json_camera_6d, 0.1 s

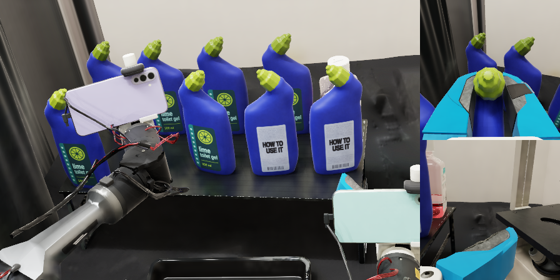R 300 61 969, 25 -59 77, 96 5 -28, 141. L -159 -95 1125, -21 -46 86, 96 -24 11, 33. Camera 883, -16 -81 -57
{"right": {"position": [0.300, 0.061, 0.969], "rotation": [-0.125, -0.808, -0.575, 0.960, 0.047, -0.276], "gripper": 0.141}, "left": {"position": [-0.159, -0.095, 1.125], "rotation": [-0.162, -0.855, -0.493, 0.964, -0.245, 0.107], "gripper": 0.033}}

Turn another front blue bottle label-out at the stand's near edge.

{"right": {"position": [0.300, 0.061, 0.969], "rotation": [-0.125, -0.808, -0.576, 0.960, 0.047, -0.276], "gripper": 0.141}, "left": {"position": [-0.169, -0.116, 1.105], "rotation": [-0.171, -0.822, -0.543, 0.956, -0.271, 0.110], "gripper": 0.000}}
